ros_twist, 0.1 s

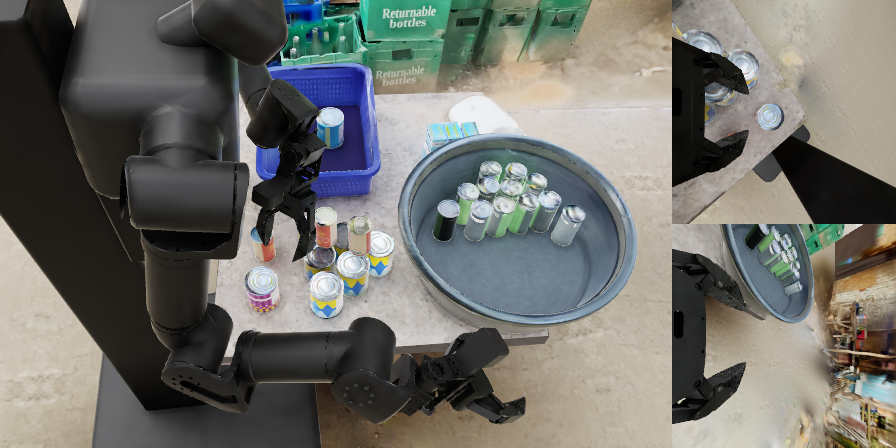R 488 -321 206, 79 23 -57, 28 -96 -1, 95. L 94 26 121, -27 -35 -90, -76 64 -2, 71. Camera 136 -694 1222, 6 58 -81, 99 -11 0

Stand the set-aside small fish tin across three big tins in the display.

right_twist: {linear: {x: 0.000, y: 0.000, z: 0.000}, angular: {x: 0.00, y: 0.00, z: 0.00}}
right_gripper: {position: 0.095}
left_twist: {linear: {x: -0.116, y: 0.185, z: -0.017}, angular: {x: -0.28, y: 0.17, z: -0.20}}
left_gripper: {position: 0.071}
